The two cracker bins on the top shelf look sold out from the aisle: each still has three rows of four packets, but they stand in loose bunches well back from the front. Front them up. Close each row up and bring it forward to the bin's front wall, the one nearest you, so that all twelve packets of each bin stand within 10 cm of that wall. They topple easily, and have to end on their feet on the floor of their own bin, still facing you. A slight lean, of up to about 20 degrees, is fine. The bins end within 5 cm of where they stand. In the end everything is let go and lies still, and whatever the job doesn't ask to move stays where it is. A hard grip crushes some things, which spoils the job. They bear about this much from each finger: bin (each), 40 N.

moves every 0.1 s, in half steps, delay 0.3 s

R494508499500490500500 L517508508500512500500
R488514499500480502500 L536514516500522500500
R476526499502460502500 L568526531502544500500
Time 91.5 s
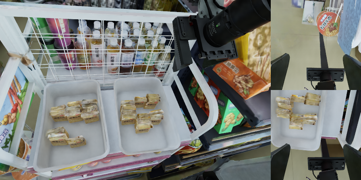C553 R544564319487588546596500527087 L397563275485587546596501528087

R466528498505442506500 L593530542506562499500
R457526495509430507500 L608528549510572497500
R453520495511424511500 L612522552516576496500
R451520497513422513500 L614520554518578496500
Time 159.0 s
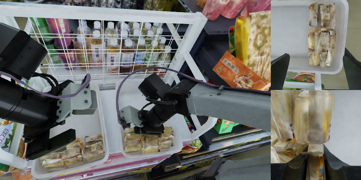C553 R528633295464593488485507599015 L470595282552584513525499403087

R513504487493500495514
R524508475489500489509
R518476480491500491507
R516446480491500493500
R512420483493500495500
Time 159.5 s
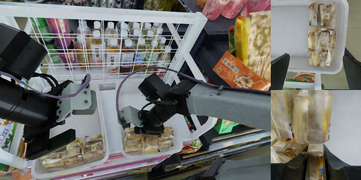C553 R528633296465593488485507599020 L470596282552585513525499403087

R507400489
R497392494498498504500
R491394495499498508500
R498404482495496513540
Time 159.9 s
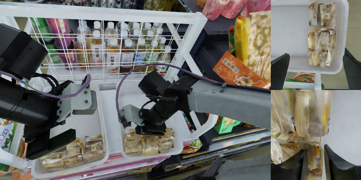C553 R529630295468594486485510598024 L470596282552585512525499403087

R504412465492496517540
R506396463495498527540
R503374470502498534525
R501376486508500535518
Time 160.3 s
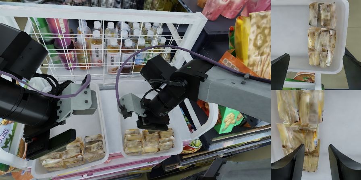C553 R527617296465593487485508599051 L470596282552585512525499403087

R499390490510500533506
R501430486502498522500
R499456486499496514500
R497466488499496510500
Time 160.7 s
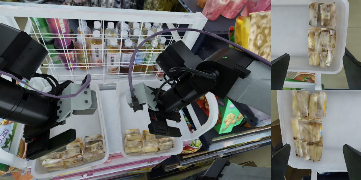C553 R528602294453588491486503599086 L470596282552585512525499403087

R497468490501496510500
R495468492501496510500
R495468494501496510500
R495472494501496510500
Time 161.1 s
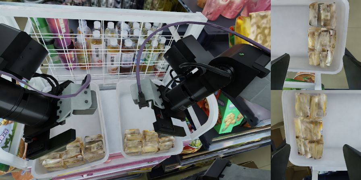C553 R528599293451587491486502599086 L470596282552585512525499403087

R500480496503498508500
R500490496
hold
hold
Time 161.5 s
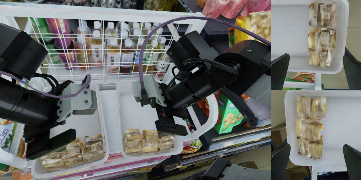C553 R528596293448585491485502599086 L470596282552585512525499403087

hold
hold
hold
hold
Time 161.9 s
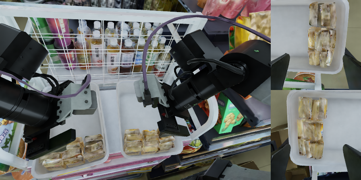C553 R528595292447584491485501599086 L470596282552585512525499403087

hold
hold
hold
hold
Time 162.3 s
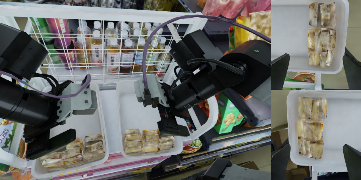C553 R528595292447584491485501599086 L470596282552585512525499403087

hold
hold
hold
hold
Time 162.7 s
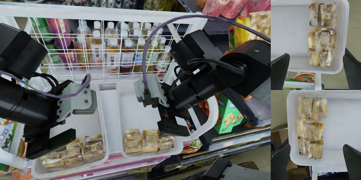C553 R528595292447584491485501599086 L470596283552585513525499403087

done
